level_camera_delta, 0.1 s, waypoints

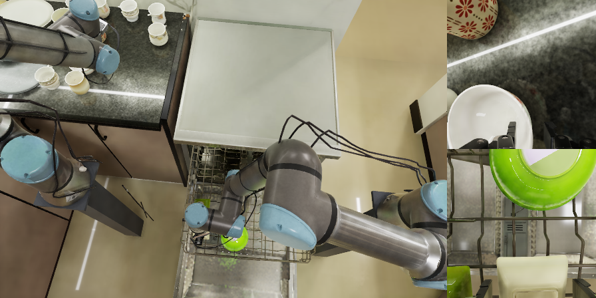R -67 1254 197, 1 100 0, -7 0 -100, 82. L -471 900 743, -29 95 11, 89 31 -34, 33. Camera 940, 2 91 41, 100 -2 0

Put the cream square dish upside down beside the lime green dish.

R500479500500500500501 L500502501500500500467
